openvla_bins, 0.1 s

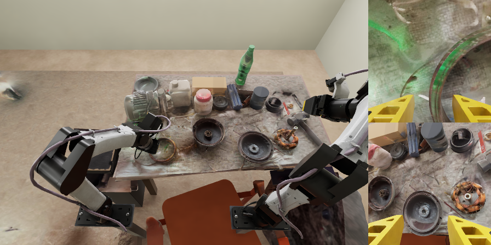R 432 -47 680, -25 -6 97, 94 21 26, 41. L -155 105 904, 1 25 97, 95 29 -8, 34. Camera 835, -1 -56 -83

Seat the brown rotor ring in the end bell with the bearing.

128 128 128 128 128 128 113 128 128 128 128 128 128 91
